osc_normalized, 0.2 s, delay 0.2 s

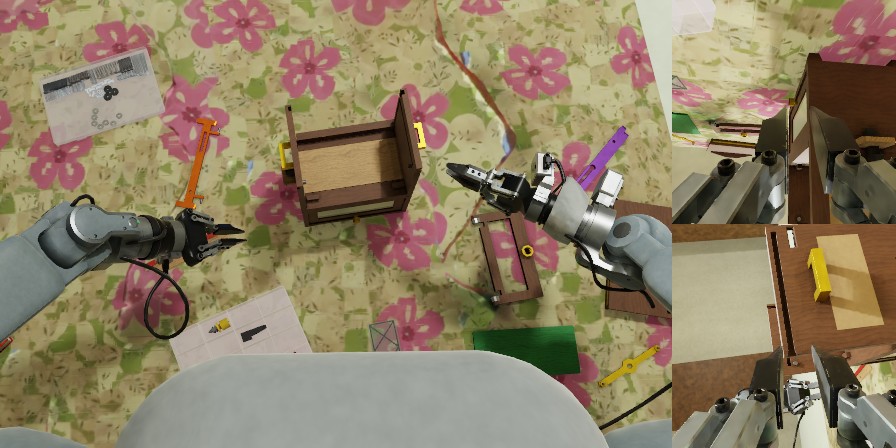R 431 -186 258, 47 87 -15, -8 -12 -99, 21. L 358 166 138, 17 -68 -71, 97 26 -2, 14. Camera 97 6 1200, 26 0 -97, -2 -100 0

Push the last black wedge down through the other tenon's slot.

[-0.085, 0.040, 0.046, -0.037, 0.023, 0.057, 0.60, -0.099, 0.011, -0.037, 0.089, 0.016, 0.023, 0.73]
